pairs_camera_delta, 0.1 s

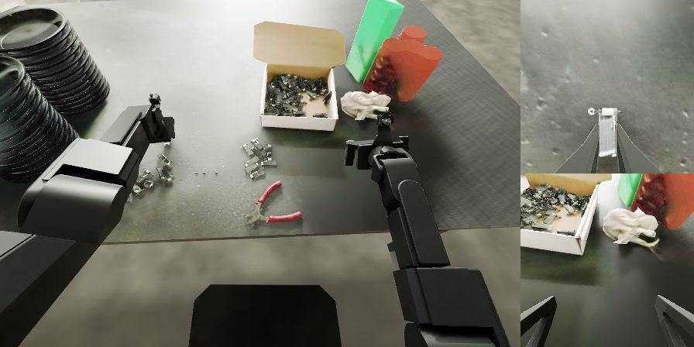R 296 -83 635, 8 -48 88, 99 -7 -12, 99. L -309 -116 762, -5 18 98, 99 -10 7, 16. Base. Camera 622, 0 -50 -87

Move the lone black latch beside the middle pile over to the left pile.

R: position x=+0 y=+0 z=+0 | L: position x=+0 y=+0 z=+0 rotation rx=+0.0 ry=+0.0 rz=+0.0 grip=+22 | base forward=+0 left=+0 turn_left=+0.0
